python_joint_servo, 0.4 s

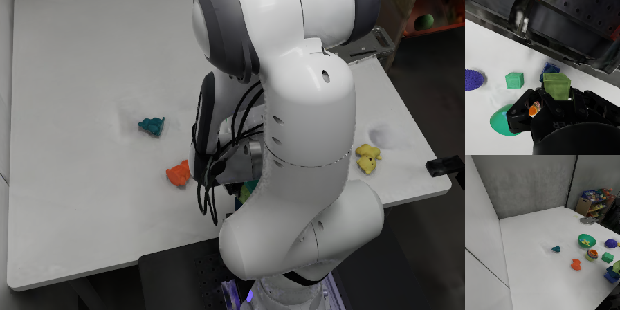R joints 5 10 -2 -172 9 182 -27, 298 -3 139, 1 -1 -100, -36 93 -1, 55. Camera -293 183 1159, 56 -14 -82, -25 -97 0
arm.servo_j([0.081, 0.179, -0.037, -2.993, 0.155, 3.180, -0.469])
arm.gripper.move(0.055)

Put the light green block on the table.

arm.servo_j([0.386, 0.065, -0.231, -2.973, 0.052, 3.034, -0.260])
arm.gripper.move(0.014)
